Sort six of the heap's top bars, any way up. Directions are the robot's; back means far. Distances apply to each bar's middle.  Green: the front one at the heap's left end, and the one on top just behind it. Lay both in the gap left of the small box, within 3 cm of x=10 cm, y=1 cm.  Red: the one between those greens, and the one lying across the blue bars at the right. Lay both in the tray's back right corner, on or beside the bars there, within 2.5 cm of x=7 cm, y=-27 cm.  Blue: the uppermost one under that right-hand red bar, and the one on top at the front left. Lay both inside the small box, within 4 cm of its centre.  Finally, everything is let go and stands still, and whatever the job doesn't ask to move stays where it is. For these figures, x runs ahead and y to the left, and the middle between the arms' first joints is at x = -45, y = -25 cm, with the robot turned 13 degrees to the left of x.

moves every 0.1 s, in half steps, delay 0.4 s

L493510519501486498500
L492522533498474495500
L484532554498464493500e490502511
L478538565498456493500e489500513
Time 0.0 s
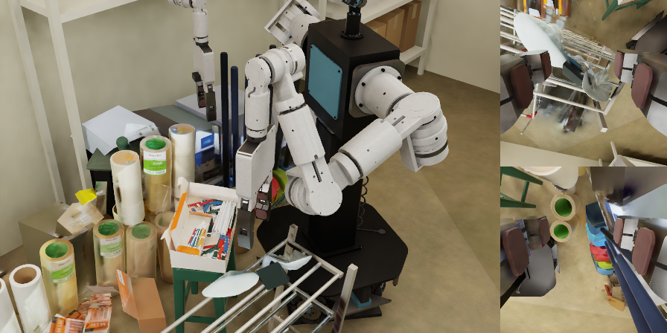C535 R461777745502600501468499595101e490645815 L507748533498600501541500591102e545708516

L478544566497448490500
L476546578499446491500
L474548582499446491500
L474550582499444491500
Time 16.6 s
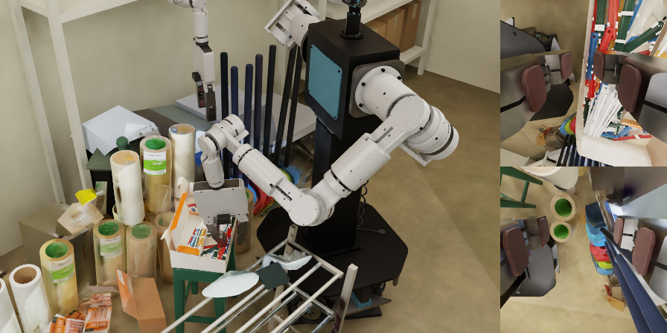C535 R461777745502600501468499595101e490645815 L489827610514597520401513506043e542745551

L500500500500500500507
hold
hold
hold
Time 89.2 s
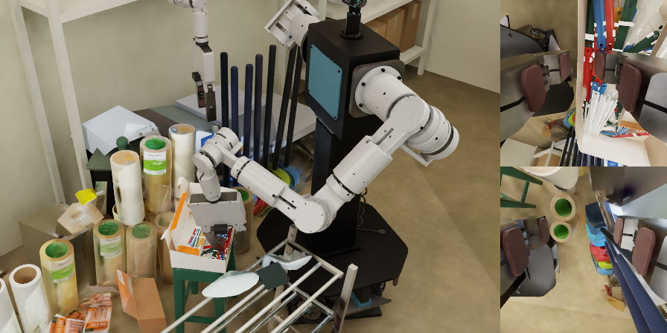C535 R461777745502600501468499595101e490645815 L487830607514595529401511510047e545747546

L499484496
L499470491
L501464485
L506466483
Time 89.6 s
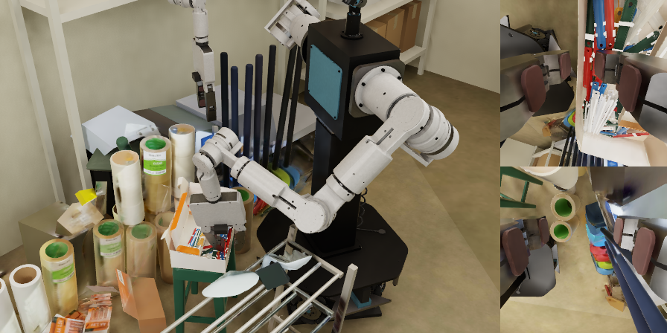C535 R461777745502600501468499595101e490645815 L487830607514595529401512510047e545747545

L508466479
L509468476
L508472471
L507474469
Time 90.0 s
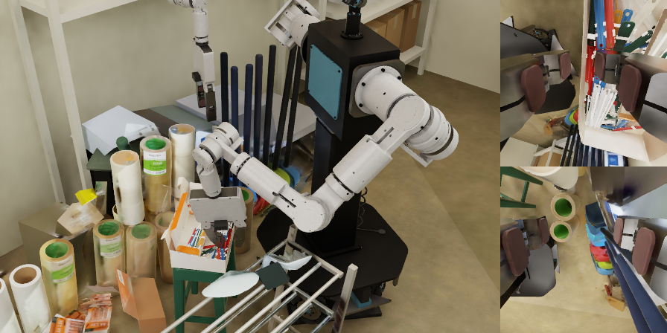C535 R461777745502600501468499595101e490645815 L488824605514595529401512511047e544745544

L503486480
L500496494
hold
hold
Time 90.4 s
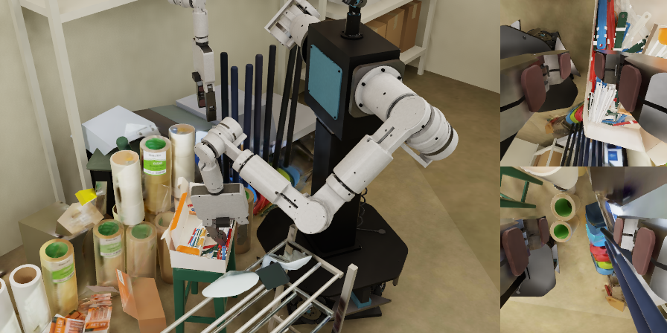C535 R461777745502600501468499595101e490645815 L490817600514595529401512510047e545743541

hold
hold
L498496487
L499490474
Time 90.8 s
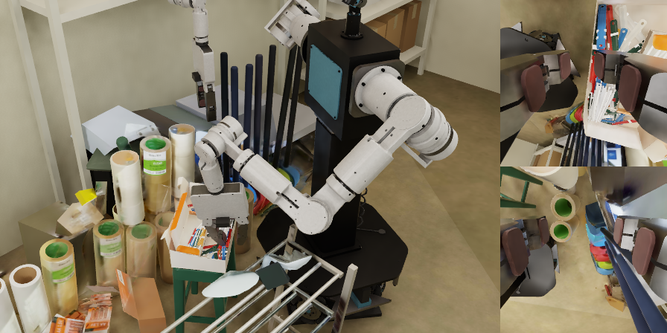C535 R461777745502600501468499595101e490645815 L489816598514595529401511509047e545743539

L499488468
L498488470
L496490469
L497494467
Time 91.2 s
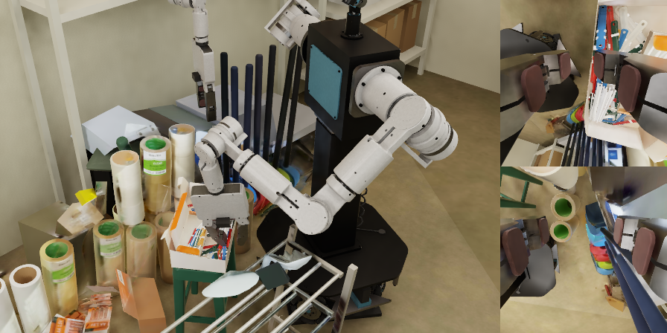C535 R461777745502600501468499595101e490645815 L490815597514595528401512510048e545742539

L497496467500500500508
L496498469
L496500482
L498500493500500500505
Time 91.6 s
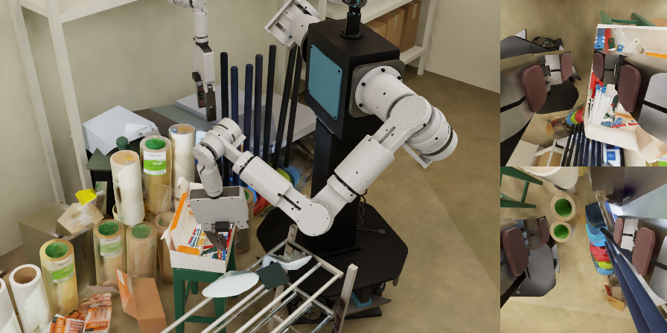C535 R461777745502600501468499595101e490645815 L489814590514595528401512509046e546740535

L500494500500500500506
L501488503
L499484504
L497484503500502500508
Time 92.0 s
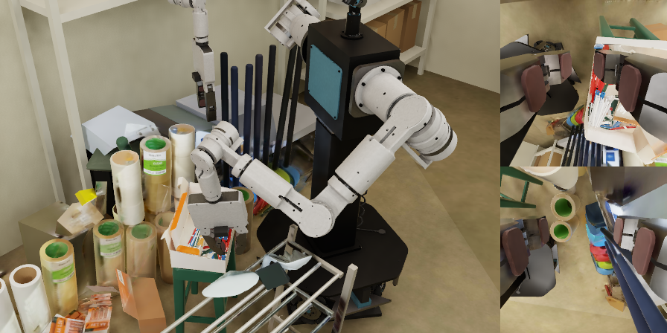C535 R461777745502600501468499595101e490645815 L489813585514595528401512509047e546739533

L483494494500500513500
L469506485499498527500
L475514482497496525500
L480512484497498520507
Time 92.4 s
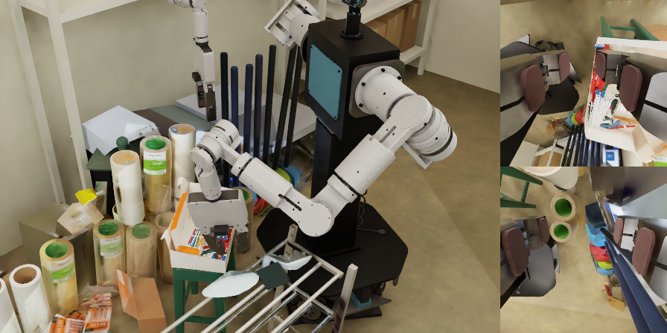C535 R461777745502600501468499595101e490645815 L489811584514595528401512509049e546739532

L490506492498500510500
L501504498
L500502500502500501507
hold
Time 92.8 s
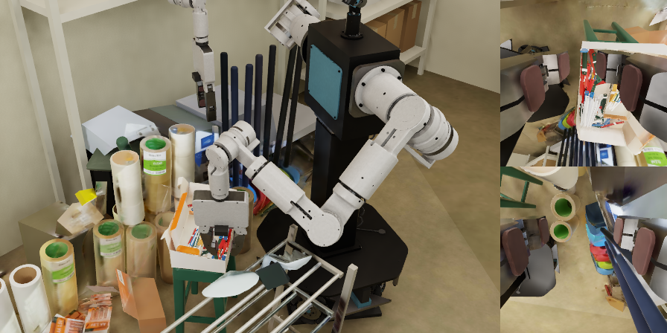C535 R461777745502600501468499595101e490645815 L483812582499596527400497507049e552743528

hold
hold
L500498500500500500508
hold
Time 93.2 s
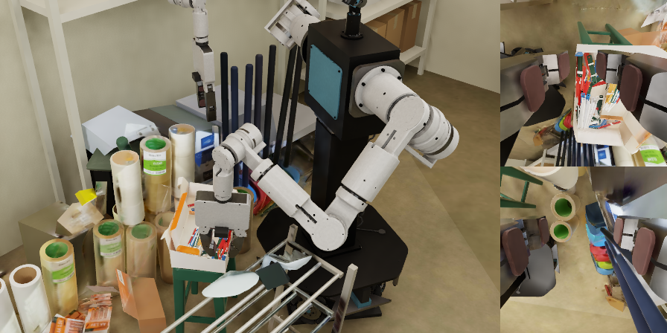C535 R461777745502600501468499595101e490645815 L482812581496596527400494507048e554745527

hold
L500500500500500500505
L500500500500500500506
hold
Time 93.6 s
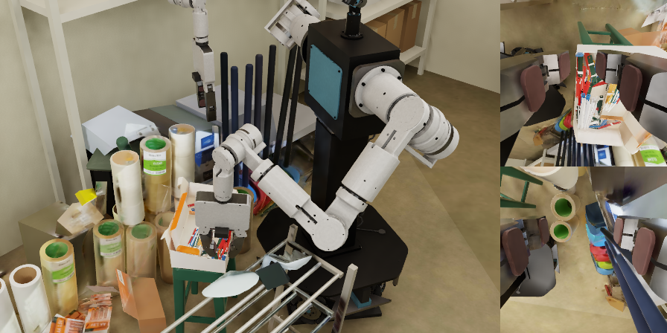C535 R461777745502600501468499595101e490645815 L482812581496596527400494507046e554745527

hold
L499500502500500500508
hold
hold
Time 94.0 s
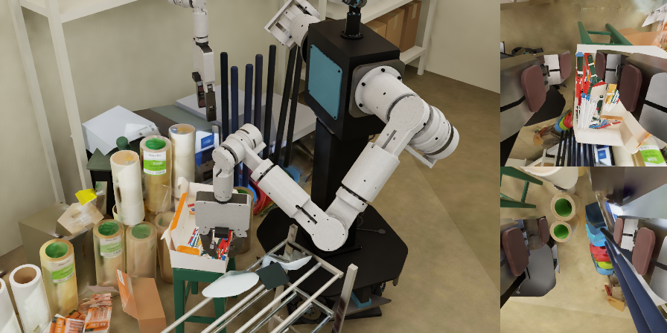C535 R461777745502600501468499595101e490645815 L482812581496596527400494507044e554745527

hold
L500500500500500500506
hold
hold
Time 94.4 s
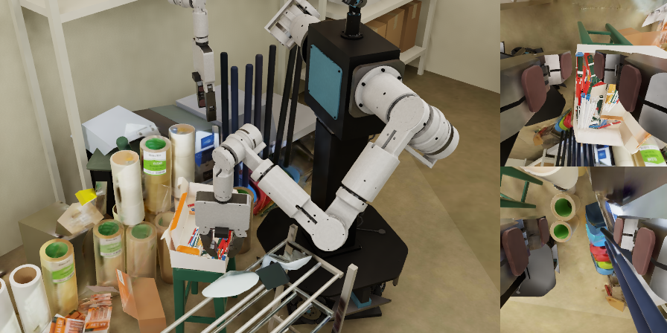C535 R461777745502600501468499595101e490645815 L482812581496596527400494507044e554745527

L500500500500500500507
hold
hold
hold
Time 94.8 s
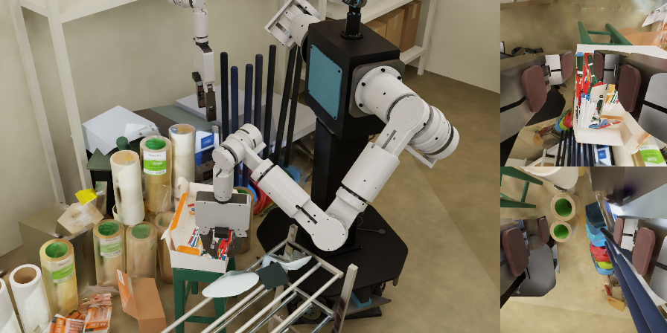C535 R461777745502600501468499595101e490645815 L482812581496596527400494507044e554745527

L500500500500500500508
hold
hold
L500500500500500500505
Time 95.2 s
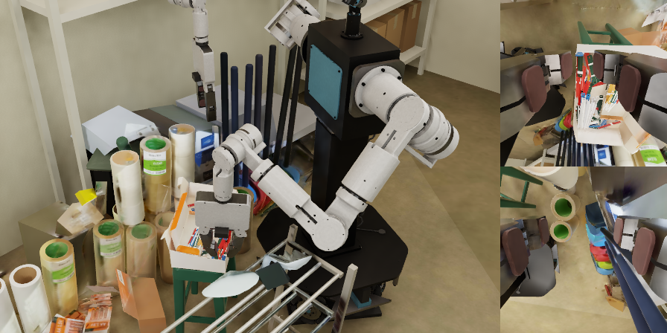C535 R461777745502600501468499595101e490645815 L482812581496596527400494507046e554745527

L500500500500500500505
hold
hold
L500500500500500500508
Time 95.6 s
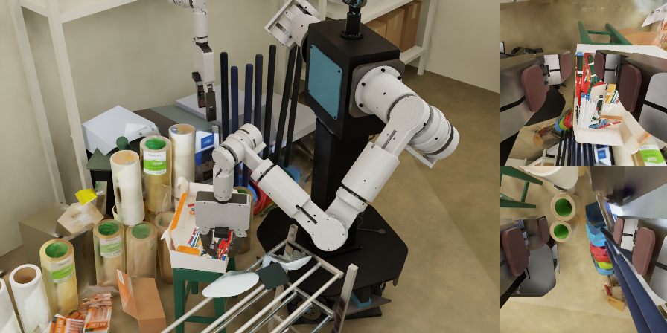C535 R461777745502600501468499595101e490645815 L482812581496596527400494507048e554745527

hold
hold
hold
L500500500500500500507
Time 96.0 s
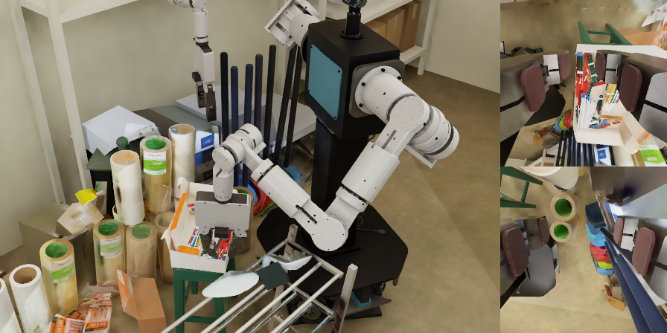C535 R461777745502600501468499595101e490645815 L482812581496596527400494507048e554745527

hold
hold
L500500500500500500506
hold
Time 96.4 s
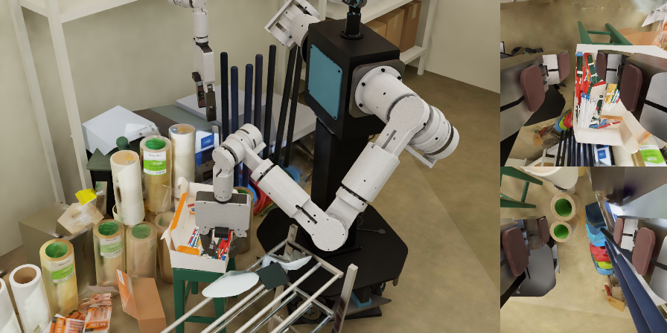C535 R461777745502600501468499595101e490645815 L482812581496596527400494507050e554745527

hold
hold
L500500500500500500508
hold
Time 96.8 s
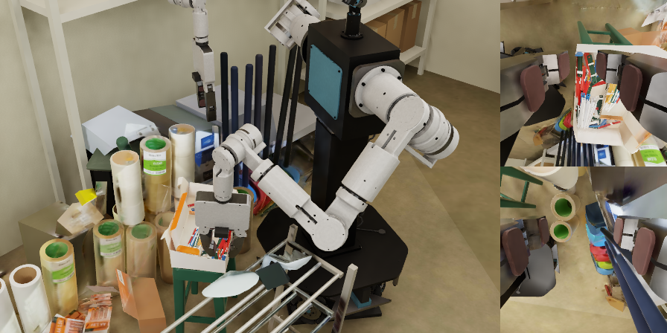C535 R461777745502600501468499595101e490645815 L482812581496596527400494507048e554745527

hold
hold
L500500500500500500507
hold
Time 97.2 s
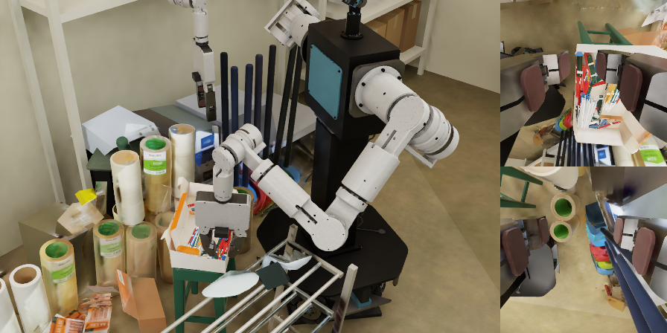C535 R461777745502600501468499595101e490645815 L482812581496596527400493507047e554745527

hold
L500500500500500500507
hold
hold
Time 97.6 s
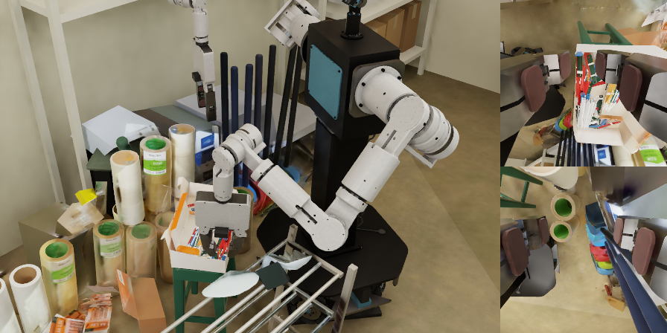C535 R461777745502600501468499595101e490645815 L482812581496596527400493507045e554745527

hold
L500500500500500500508
hold
L500502500500500500488
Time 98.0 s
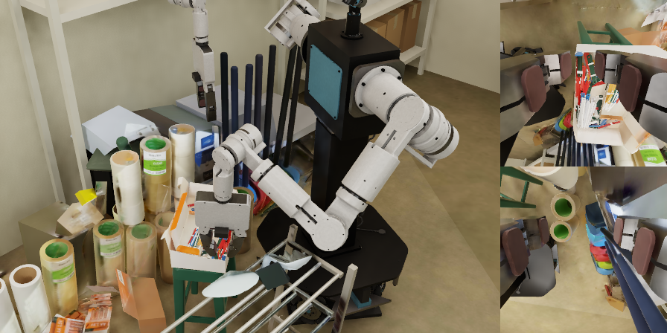C535 R461777745502600501468499595101e490645815 L482812581496596527400493507044e554745527

L501504503500500500493
L503504503500500500514
L503504503
L501504503
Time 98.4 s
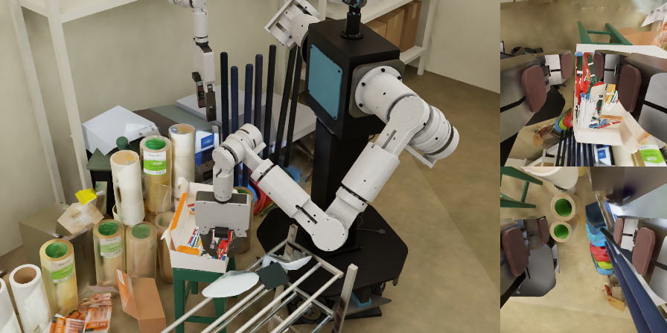C535 R461777745502600501468499595101e490645815 L482812581496596527400493507031e554746527

L501504503500500500510
L501504503
L502504501
L504504501500500500511
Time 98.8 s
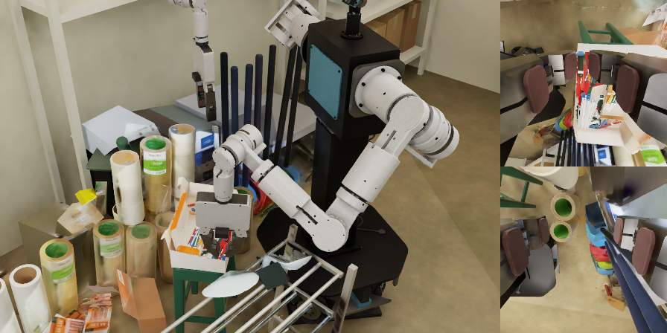C535 R461777745502600501468499595101e490645815 L483813582496596527400494507033e555746527

L503504503
L501504503
L501504503500500500510
hold
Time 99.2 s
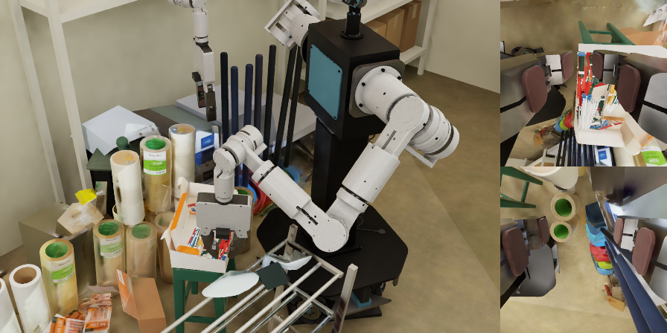C535 R461777745502600501468499595101e490645815 L483814582496596527400494507037e555747527

L500504500
L500504500500500500511
L502504501
L500506500
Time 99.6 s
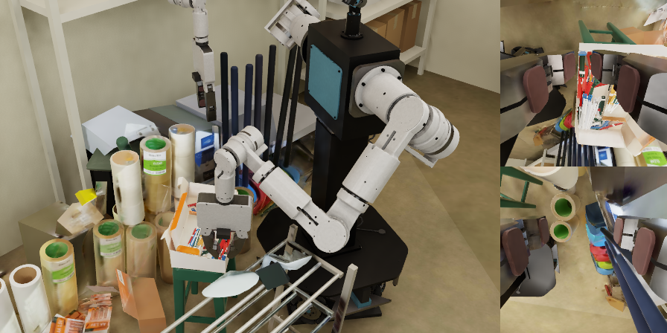C535 R461777745502600501468499595101e490645815 L484814582496596527400494507030e555747527

L500506500500500500511
L500504500
L500504500
L500506500500500500511
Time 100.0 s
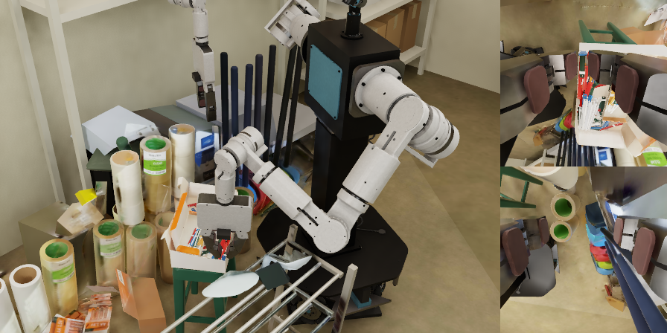C535 R461777745502600501468499595101e490645815 L484815583496596527400494507033e556748527

L502506501
L500504500
L501504498500500500510
L500506500
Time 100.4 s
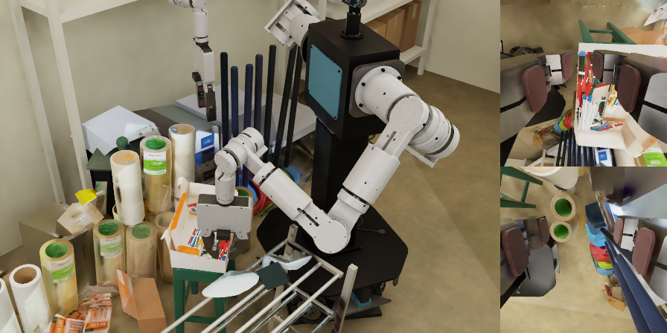C535 R461777745502600501468499595101e490645815 L483816583496596527400493507037e556748528

L500506500
L500506500500500500511
L500506500
L500504500
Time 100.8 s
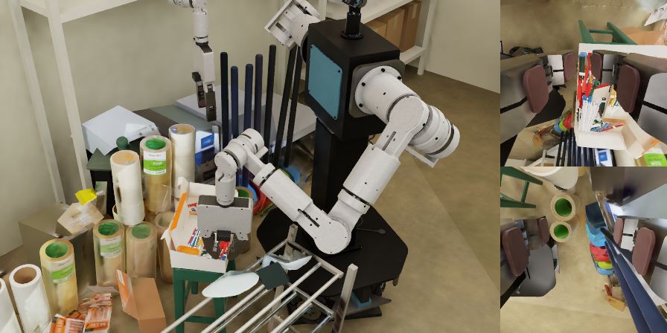C535 R461777745502600501468499595101e490645815 L483817583496596527400493507030e556748528

L501504498498500499511
L503504499
L501504503
L500506500
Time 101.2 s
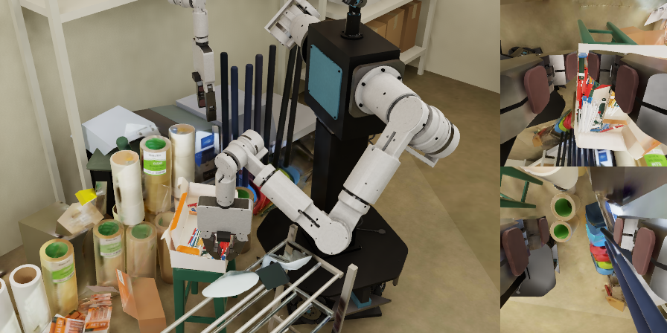C535 R461777745502600501468499595101e490645815 L483818583495596527400493507032e557749528

L500500500
L500500500
L503504499
L502498501
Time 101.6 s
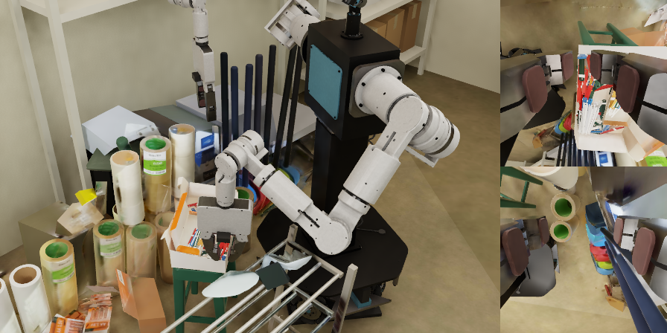C535 R461777745502600501468499595101e490645815 L483818583495596526401493507035e557749528

L500496500
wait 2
L501502498500500500490
L500502500500500500490
L500502500
L500502500
hold
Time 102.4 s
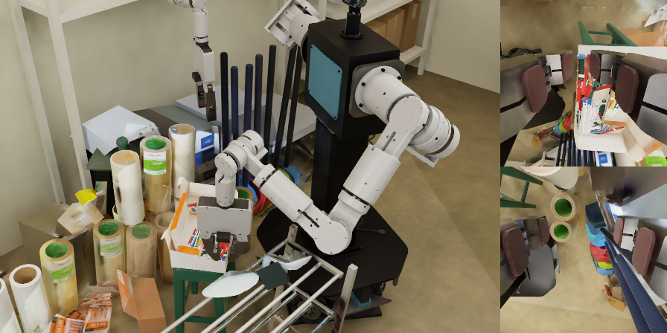C535 R461777745502600501468499595101e490645815 L483818583495596526400493507030e557749528

hold
L502492501
L501484503
L496474505
L493464506
L490456509
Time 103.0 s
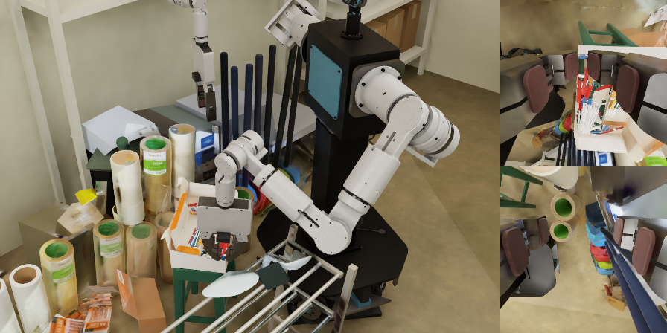C535 R461777745502600501468499595101e490645815 L483818583495596526400493507023e556749528

L488454509
L492472505
L495490502
hold
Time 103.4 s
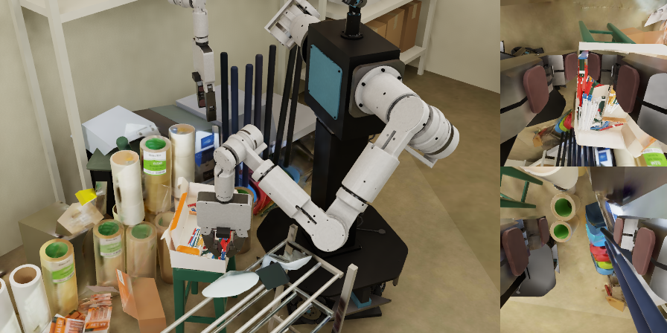C535 R461777745502600501468499595101e490645815 L483813583496596526400494507023e554747528

hold
hold
L482490515509502503500
L461480530519506507500
